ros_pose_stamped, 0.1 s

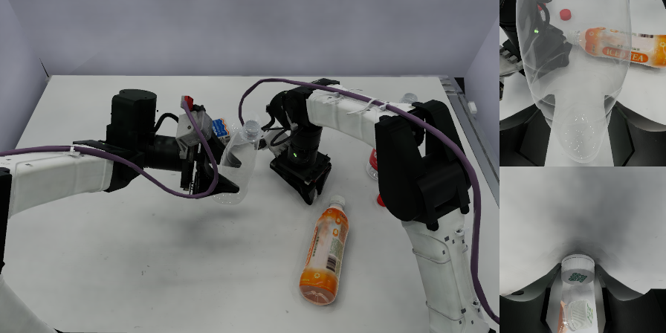R 368 -126 15, 0 1 -100, 77 -64 -1, 29. L 311 35 160, 0 -98 -19, -100 1 -6, 51. Camera -115 4 709, 63 0 -78, 0 -100 0
right_pose: {position: {x: 0.3683, y: -0.1256, z: 0.0155}, orientation: {x: -0.905, y: -0.425, z: 0.001, w: 0.004}}
right_gripper: {position: 0.0294}
left_pose: {position: {x: 0.3110, y: 0.0354, z: 0.1597}, orientation: {x: 0.528, y: -0.561, z: 0.464, w: 0.437}}
left_gripper: {position: 0.0508}

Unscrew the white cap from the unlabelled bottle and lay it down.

right_pose: {position: {x: 0.3644, y: -0.1293, z: 0.0144}, orientation: {x: -0.906, y: -0.423, z: 0.011, w: 0.003}}
right_gripper: {position: 0.0000}
left_pose: {position: {x: 0.3110, y: 0.0354, z: 0.1596}, orientation: {x: 0.528, y: -0.561, z: 0.464, w: 0.437}}
left_gripper: {position: 0.0109}
